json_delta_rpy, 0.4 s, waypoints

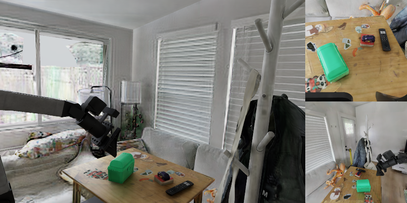R 381 0 183, 76 0 -65, 0 -100 1, 74. Camera -14 -719 502, 65 75 -12, 76 -65 5

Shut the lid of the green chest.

{"done": true}
